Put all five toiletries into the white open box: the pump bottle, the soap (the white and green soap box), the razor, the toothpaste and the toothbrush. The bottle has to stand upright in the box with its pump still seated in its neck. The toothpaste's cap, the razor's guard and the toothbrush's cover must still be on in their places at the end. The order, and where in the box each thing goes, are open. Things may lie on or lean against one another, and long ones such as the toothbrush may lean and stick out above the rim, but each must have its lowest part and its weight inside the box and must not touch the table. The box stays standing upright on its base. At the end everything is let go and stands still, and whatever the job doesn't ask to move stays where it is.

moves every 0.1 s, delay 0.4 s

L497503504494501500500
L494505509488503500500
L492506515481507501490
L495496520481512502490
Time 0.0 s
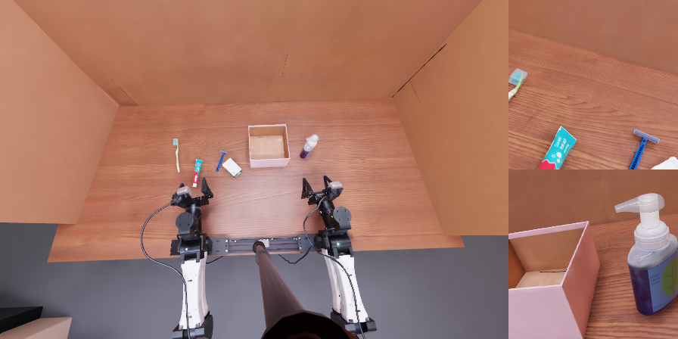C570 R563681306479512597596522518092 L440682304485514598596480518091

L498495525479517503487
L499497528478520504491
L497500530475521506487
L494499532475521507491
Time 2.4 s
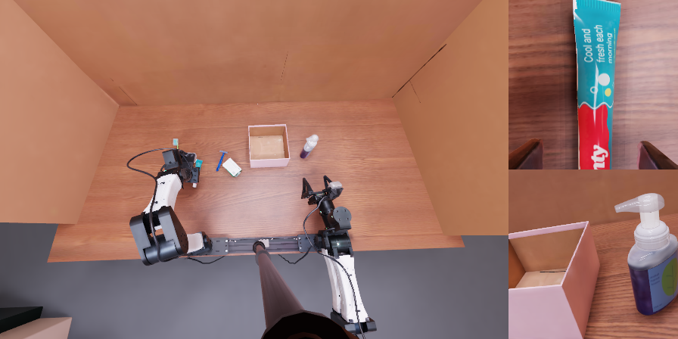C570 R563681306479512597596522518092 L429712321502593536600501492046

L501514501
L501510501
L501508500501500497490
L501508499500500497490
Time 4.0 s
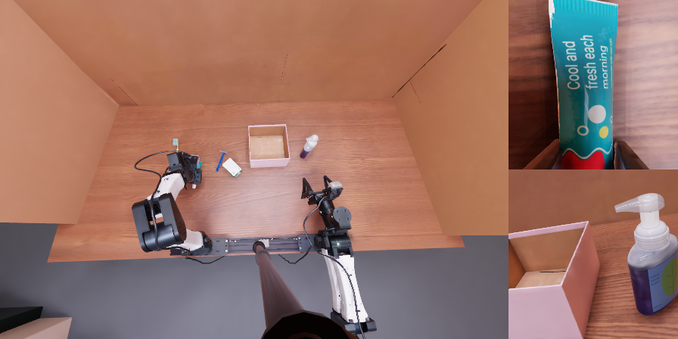C570 R563681306479512597596522518092 L430721323504593536599500489024

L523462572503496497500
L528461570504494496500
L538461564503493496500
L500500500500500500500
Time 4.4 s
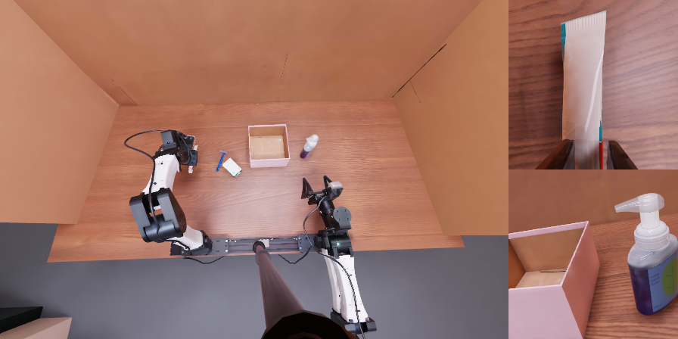C570 R563681306479512597596522518092 L430703345504592539599501487013

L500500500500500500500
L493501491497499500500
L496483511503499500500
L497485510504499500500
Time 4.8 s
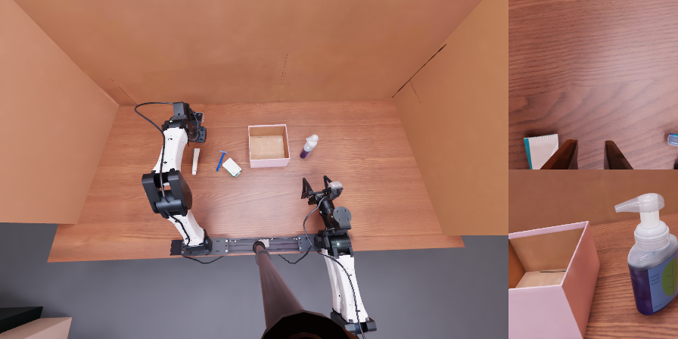C570 R563681306479512597596522518092 L440696363507591540599499486013

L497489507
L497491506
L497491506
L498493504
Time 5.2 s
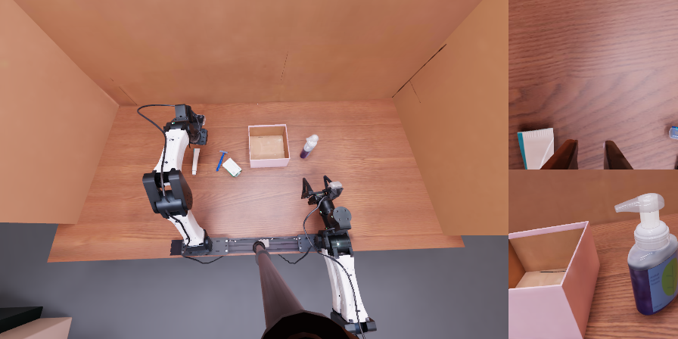C570 R563681306479512597596522518092 L439698360506593537599499486013

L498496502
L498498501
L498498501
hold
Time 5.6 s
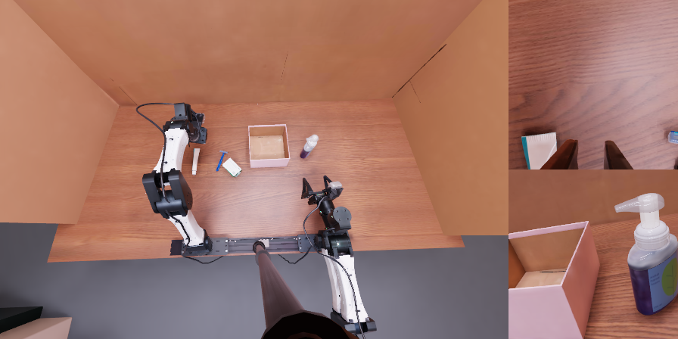C570 R563681306479512597596522518092 L439696361506592538599499486013

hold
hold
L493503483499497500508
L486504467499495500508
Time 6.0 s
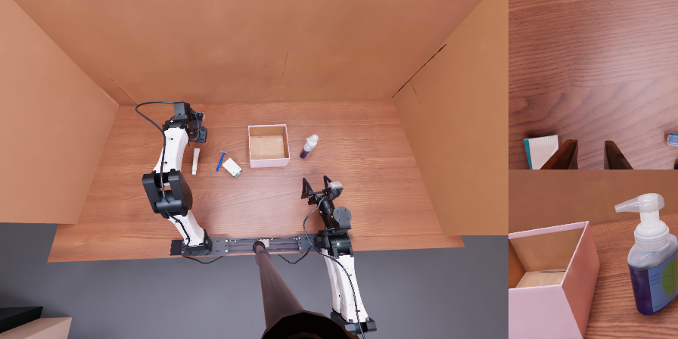C570 R563681306479512597596522518092 L439695362506592539599499486013

L477510449498492500517
L469506444501490501513
L470511450502491502516
L474521455501492502510
L483528475501495501506
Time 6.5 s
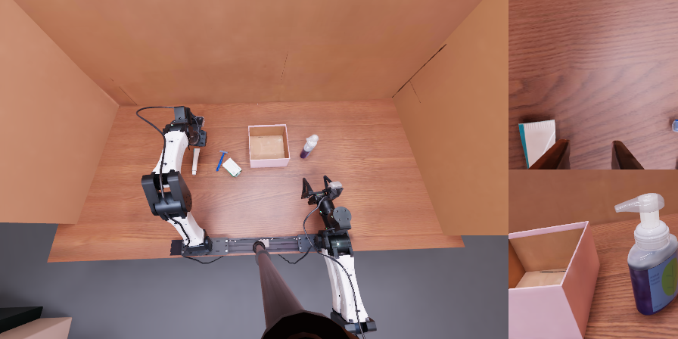C570 R563681306479512597596522518092 L437701354505594535599498489028

L489529490
L495516498
L498514494
L498512490
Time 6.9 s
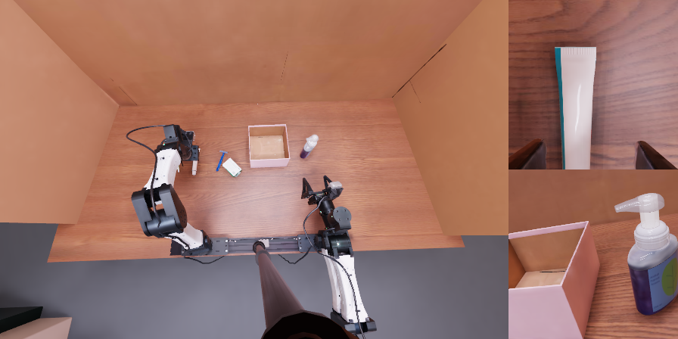C570 R563681306479512597596522518092 L429706342502593537600499499043

L498510491
L498509491
L498509491
L498507492
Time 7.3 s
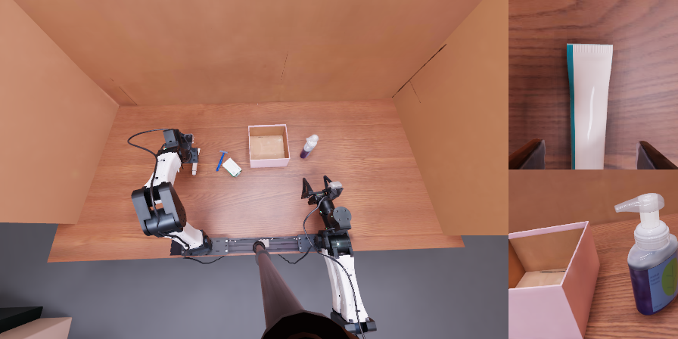C570 R563681306479512597596522518092 L427709343500592540600499500044

L499504496
hold
hold
hold
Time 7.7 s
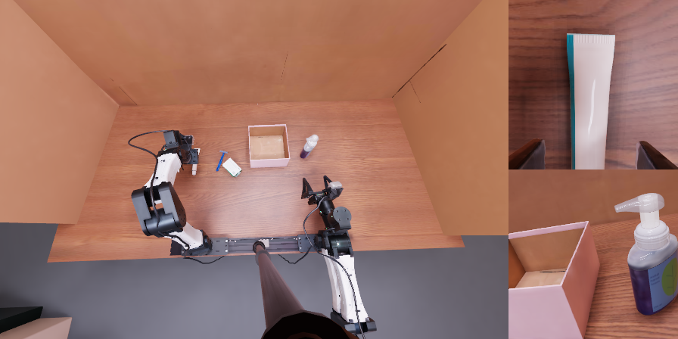C570 R563681306479512597596522518092 L427711341501592539600499501044

L501514496500501502500
L501528492498501502500
L501532491497501502500
L501529494497500501500
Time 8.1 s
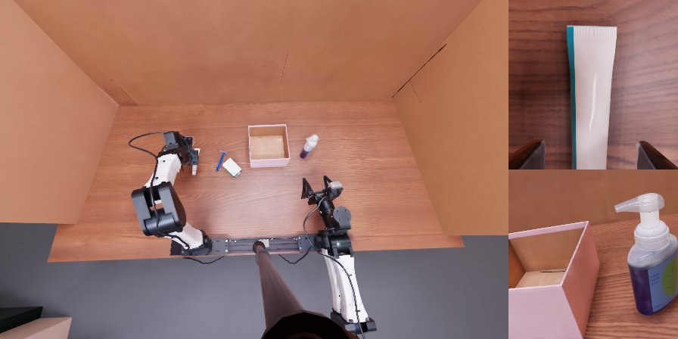C570 R563681306479512597596522518092 L427711341501592538600499500044

L501519499
L501513501
L501510501500500501491
L501508500500500501491
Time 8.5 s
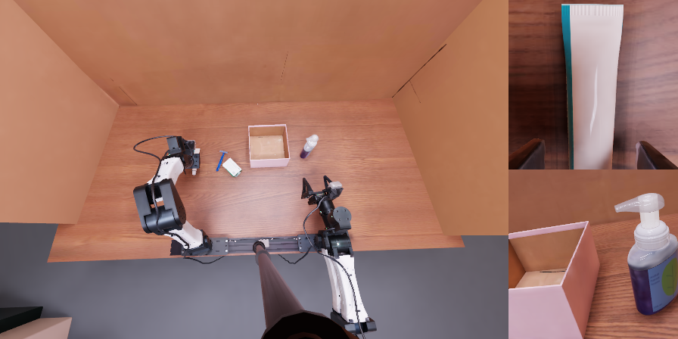C570 R563681306479512597596522518092 L426720339499592538600501500044

L502508498499500500489
L502508497498500500493
L502504498498500500481
L501500499499500501484
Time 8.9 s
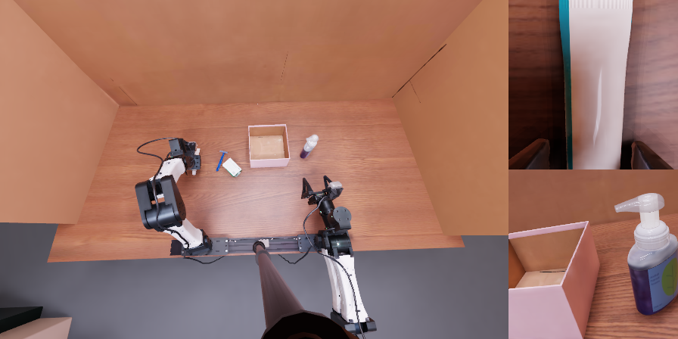C570 R563681306479512597596522518092 L426722340498592540600502500036

L500488505501500502489
L498476510504500502490
L500462516505500502490
L503448522507501502490
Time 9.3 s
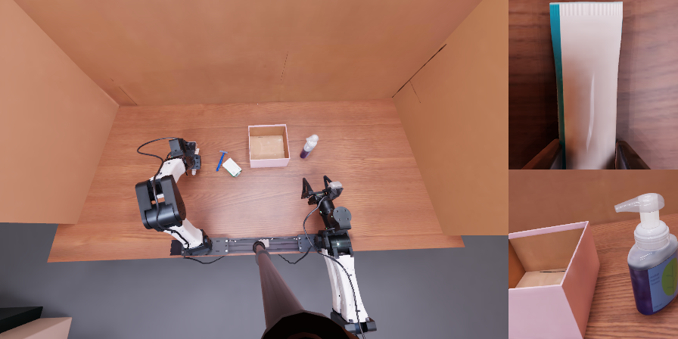C570 R563681306479512597596522518092 L426722341499591541600502499024

L519440536507501501490
L535439547507501500490
L556440548507500498490
L566447542506498496490
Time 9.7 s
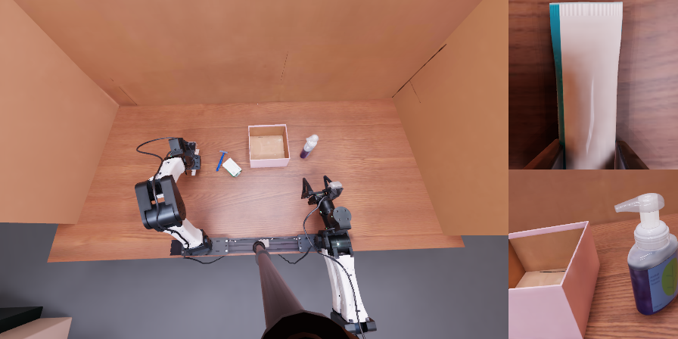C570 R563681306479512597596522518092 L426720340499593536600501500024

L570457532503496495490
L571462528502495495490
L573464524503495495490
L575464521504494495490
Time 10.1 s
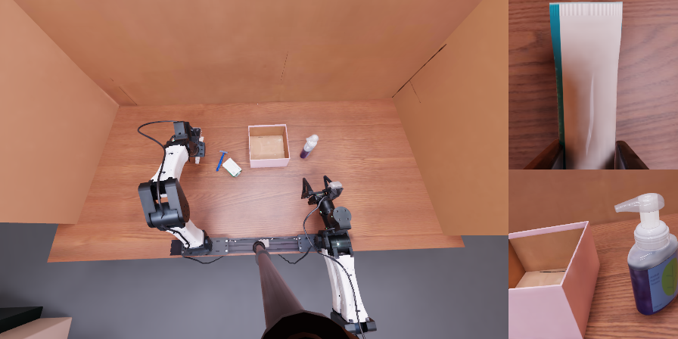C570 R563681306479512597596522518092 L440703352501592540600501495024

L578467515503494494490
L579470511503494494490
L580475507503494494490
L581478503502494494490
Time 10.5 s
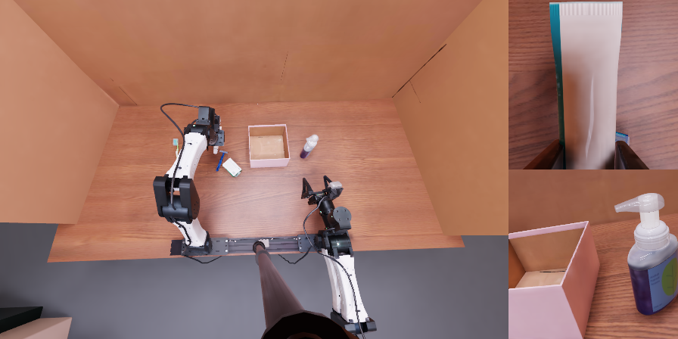C570 R563681306479512597596522518092 L464693358505592539600497494024

L581482500502493494490
L582484498502493494490
L578490494502493494490
L575496491502493495490
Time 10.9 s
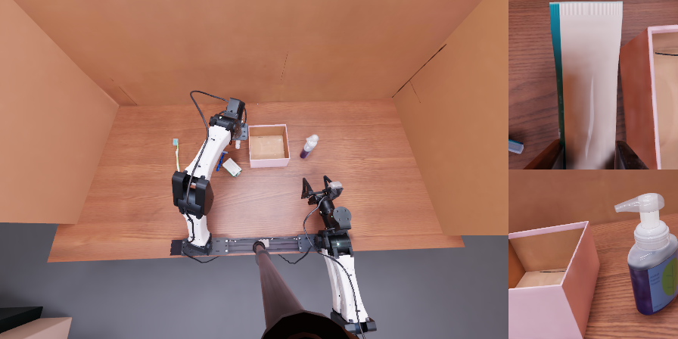C570 R563681306479512597596522518092 L487688360509592539600493495024

L555507490500493496490
L537515492500493498490
L517510497500494499490
L508501501502495499490
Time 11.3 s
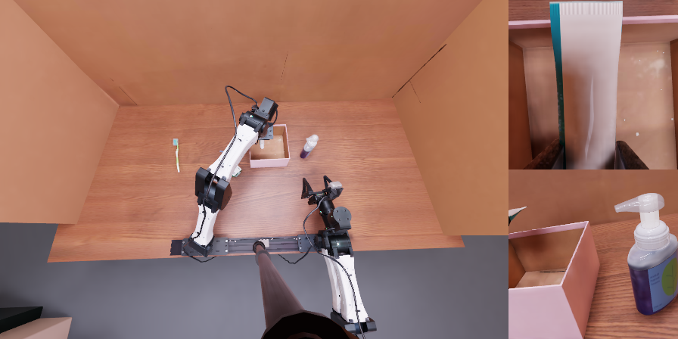C570 R563681306479512597596522518092 L516686358513592538599488496024

L505495502502496499490
L506494501503498499490
L506493500502498499490
L506494500
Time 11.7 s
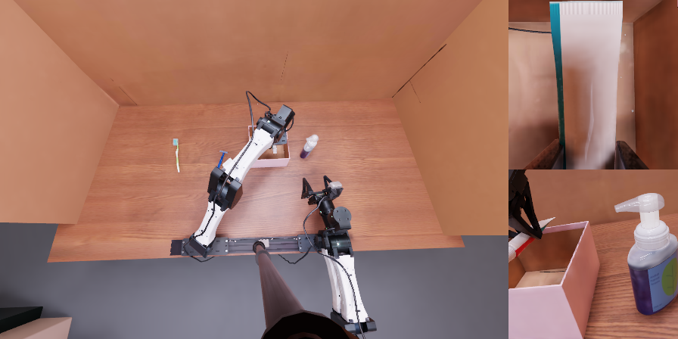C570 R563681306479512597596522518092 L524692356512593536599487500024

L506494499
L505495499
L503498499
hold
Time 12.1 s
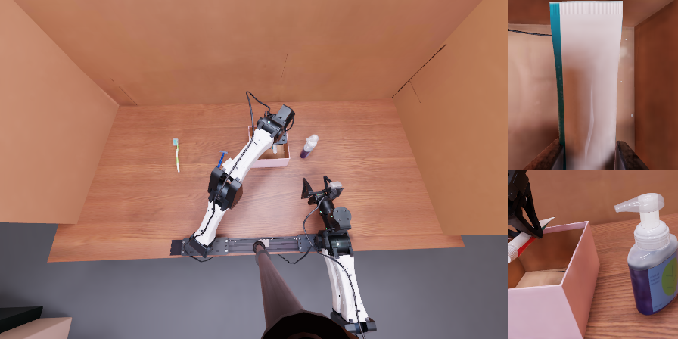C570 R563681306479512597596522518092 L524691356512592537599487502024

hold
hold
hold
hold
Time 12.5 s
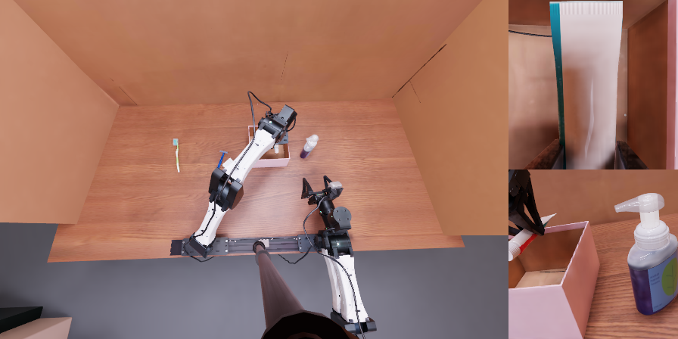C570 R563681306479512597596522518092 L526690356512592538599486502024

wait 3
L495510496500501503490
L490521492499502505490
L489535490498502506490
L491535491499502504490
L495537495500502502490
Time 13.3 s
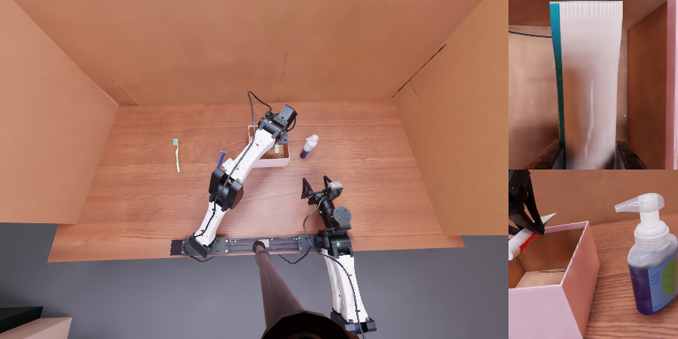C570 R563681306479512597596522518092 L526691356512592538599486502024

L495544494499502503490
L495543495
L495545495499501502490
L498536498500501501490
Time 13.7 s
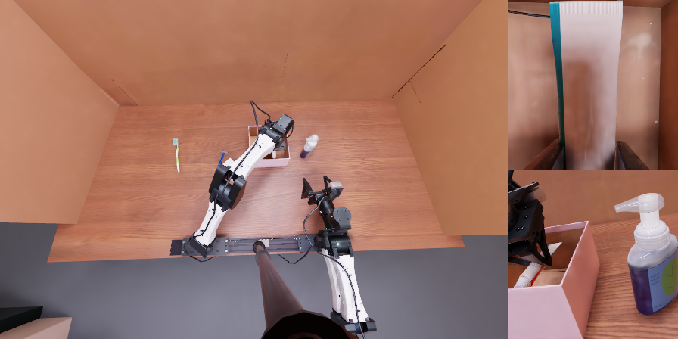C570 R563681306479512597596522518092 L524706355508593535600491503024

L500525500500501501490
L500512500
L499507498
L499504498
